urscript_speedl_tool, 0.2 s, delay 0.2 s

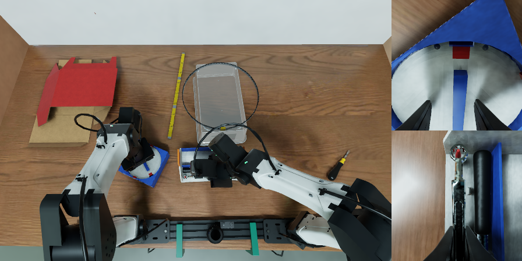R 26 765 144, -50 86 0, -4 -2 100, 10. L -201 761 193, -1 100 -1, 84 1 53, 39. Camera 820, -2 93 37, 100 2 0

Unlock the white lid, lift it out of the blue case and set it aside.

speedl(in_tool([0.021, 0.011, -0.018, -0.03, 0.09, -0.03]), a=5) # right
rq_move(255) # right
speedl(in_tool([0.000, 0.000, 0.000, 0.00, 0.00, 0.00]), a=5) # left
rq_move(145) # left
